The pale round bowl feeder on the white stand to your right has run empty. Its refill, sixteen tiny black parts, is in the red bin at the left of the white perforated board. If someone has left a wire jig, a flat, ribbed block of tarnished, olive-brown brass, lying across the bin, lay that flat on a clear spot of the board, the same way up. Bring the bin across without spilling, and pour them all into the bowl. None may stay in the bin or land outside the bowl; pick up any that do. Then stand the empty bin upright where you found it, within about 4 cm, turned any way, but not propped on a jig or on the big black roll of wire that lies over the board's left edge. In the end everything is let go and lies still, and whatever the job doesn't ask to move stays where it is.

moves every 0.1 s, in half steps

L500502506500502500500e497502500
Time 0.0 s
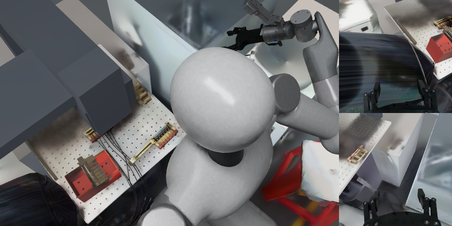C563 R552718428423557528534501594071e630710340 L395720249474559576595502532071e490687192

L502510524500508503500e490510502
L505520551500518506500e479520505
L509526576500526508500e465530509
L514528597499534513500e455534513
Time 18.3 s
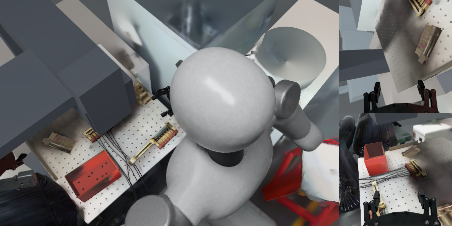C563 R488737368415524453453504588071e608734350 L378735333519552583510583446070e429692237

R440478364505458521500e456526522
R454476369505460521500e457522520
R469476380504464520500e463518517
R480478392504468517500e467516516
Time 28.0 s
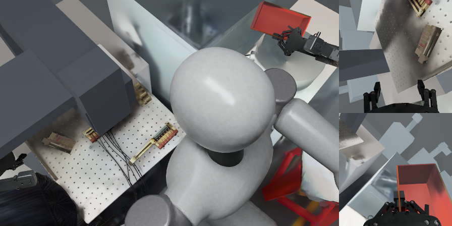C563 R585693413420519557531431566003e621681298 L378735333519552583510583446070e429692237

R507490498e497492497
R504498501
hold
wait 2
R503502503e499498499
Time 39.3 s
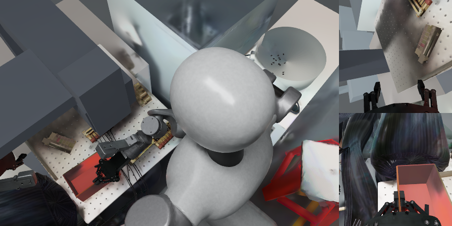C563 R441747306428541444439499579003e564747352 L378735333519552583510583446070e429692237

R496528502
R497530500e507498520
R499528501e505498524
R500520503
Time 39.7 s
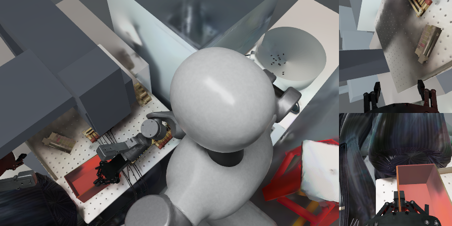C563 R440752306427541444439500579003e565746355 L378735333519552583510583446070e429692237

R500512500
R500508500501500501523
R501506501500500500523
R501506501500502500518
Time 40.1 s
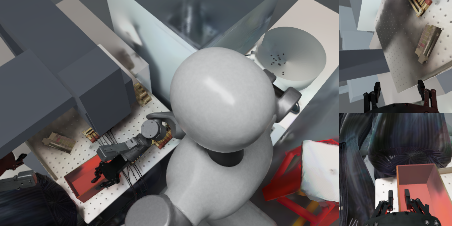C563 R440753306427540444439499579021e565746355 L378735333519552583510583446070e429692237

R501504501
R501504501e500498508
hold
hold
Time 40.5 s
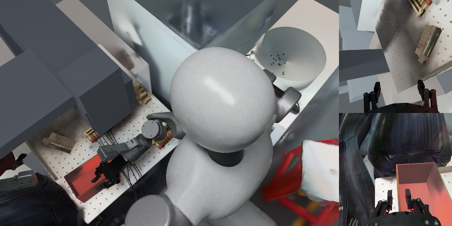C563 R440754306427540445439499580025e565746356 L378735333519552583510583446070e429692237

R503480500500500500525
R504460501500500500525
R523448516500500500536
R541446529500500500523
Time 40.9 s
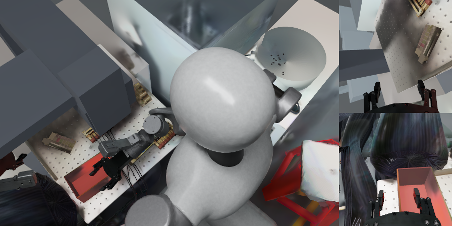C563 R442747307427540445439499580056e565746357 L378735333519552583510583446070e429692237

R535470527500500500514
R521490516
R516500512
R515498511
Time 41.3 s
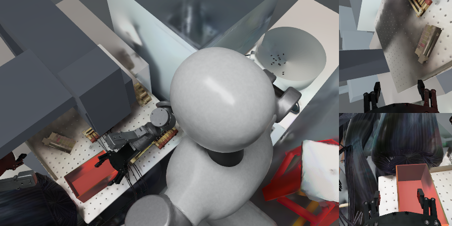C563 R447743312427540445439499580069e570746360 L378735333519552583510583446070e429692237

R513498509
R512498508
R510500507
R510500504
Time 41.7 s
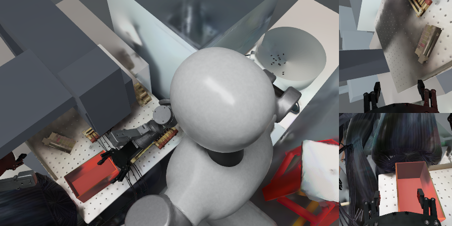C563 R449743313427541445440499580069e572745361 L378735333519552583510583446070e429692237

R510500504
R509498505e508496515
R507498504e506496514
R506500505
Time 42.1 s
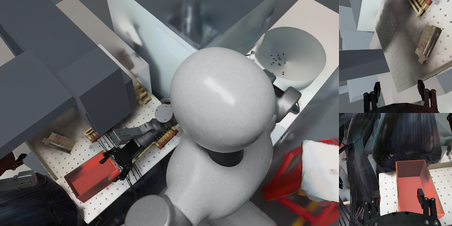C563 R451742314427541445439499580069e573745362 L378735333519552583510583446070e429692237

R506500503
R504500504
R504498504
R507498504
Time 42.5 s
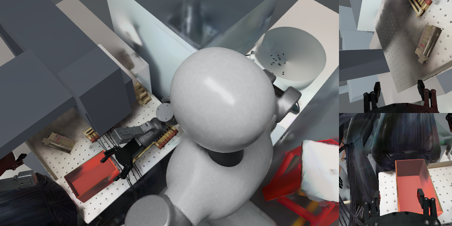C563 R452742315427541445440499580069e574745363 L378735333519552583510583446070e429692237

R509498502
R506500503
R506500503
R506498503
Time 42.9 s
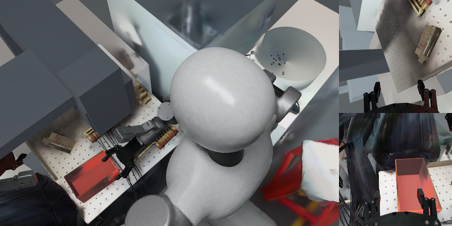C563 R453742316427541445440499580069e575744363 L378735333519552583510583446070e429692237

R506498503
R504500501
hold
hold
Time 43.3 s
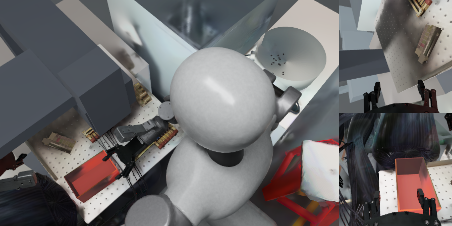C563 R453742317427541445440499580069e576744363 L378735333519552583510583446070e429692237

hold
hold
hold
hold
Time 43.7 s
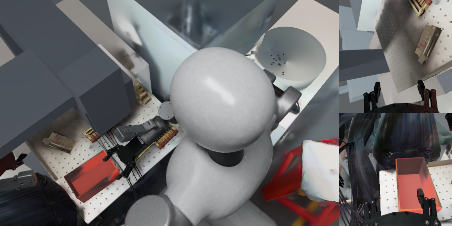C563 R453742316427541445439500580069e576744364 L378735333519552583510583446070e429692237

hold
hold
hold
hold
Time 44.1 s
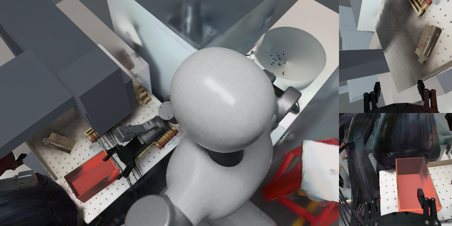C563 R453742316427541445439500580069e576744364 L378735333519552583510583446070e429692237

hold
hold
hold
hold
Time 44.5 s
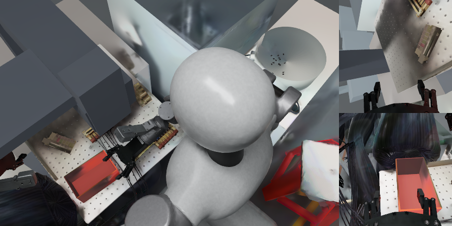C563 R453742316427541445439500580069e576744364 L378735333519552583510583446070e429692237

hold
hold
hold
hold
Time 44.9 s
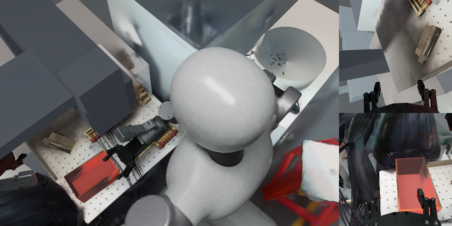C563 R453742316427541445439500580069e576744364 L378735333519552583510583446070e429692237

done
